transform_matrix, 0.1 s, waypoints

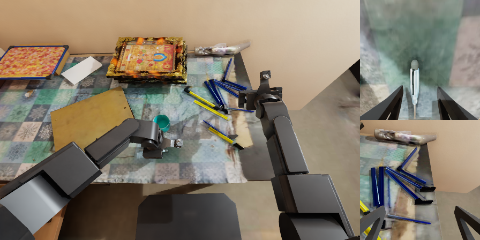R 616 -270 146, 85 -10 -51, -2 -99 15, 99. L 426 126 21, 0 0 -100, -100 5 0, 48. Base. Camera 215 24 652, 49 1 -87, -2 -100 -2
right matrix: 0.519 -0.024 0.854 0.616 0.116 -0.988 -0.098 -0.270 0.847 0.150 -0.511 0.146; gripper: 0.099
left matrix: -0.050 -0.999 -0.004 0.426 -0.999 0.050 -0.003 0.126 0.003 0.004 -1.000 0.021; gripper: 0.048
base: 0.000 0.000 0.000

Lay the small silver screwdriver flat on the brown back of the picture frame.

right matrix: 0.520 -0.024 0.854 0.616 0.116 -0.988 -0.098 -0.270 0.846 0.150 -0.511 0.146
left matrix: -0.048 -0.999 -0.004 0.427 -0.999 0.048 0.005 0.130 -0.004 0.004 -1.000 0.012
